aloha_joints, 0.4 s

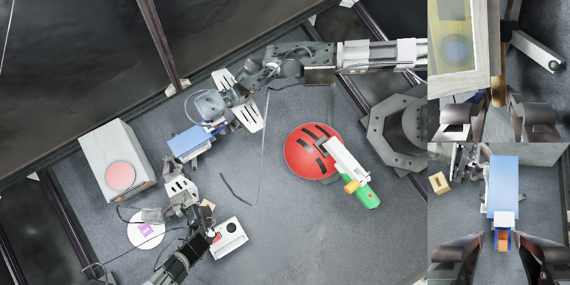R joints -38 15 5 28 47 -55, 257 -31 130, -2 54 -84, 100 3 0, 37. L joints 9 28 31 86 60 123, 256 113 40, 90 -6 -43, -43 2 -90, 16. Camera 131 52 753, 15 -8 -99, -51 -86 0
[0.158, 0.487, 0.544, 1.504, 1.043, 2.152, 0.30, -0.669, 0.269, 0.088, 0.489, 0.822, -0.955, 0.70]

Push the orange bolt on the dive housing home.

[0.163, 0.488, 0.541, 1.496, 1.046, 2.149, 0.00, -0.694, 0.263, 0.127, 0.500, 0.790, -0.985, 0.71]
